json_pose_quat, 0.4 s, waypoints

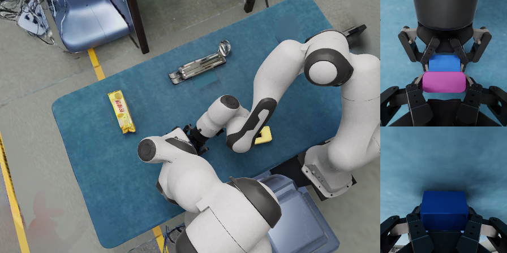R 301 241 25, -9 57 -82, -99 -16 0, 60. L 297 268 84, 6 -36 -93, -99 -17 0, 59. Camera 52 346 1253, 26 -12 -96, -44 -90 0
{"right": {"position": [0.301, 0.241, 0.025], "rotation": [0.198, -0.727, 0.616, 0.230], "gripper": 0.060}, "left": {"position": [0.297, 0.268, 0.084], "rotation": [0.120, 0.751, -0.633, 0.144], "gripper": 0.059}}

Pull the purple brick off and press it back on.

{"right": {"position": [0.296, 0.237, 0.021], "rotation": [0.195, -0.729, 0.613, 0.235], "gripper": 0.020}, "left": {"position": [0.295, 0.266, 0.084], "rotation": [0.124, 0.751, -0.632, 0.146], "gripper": 0.019}}
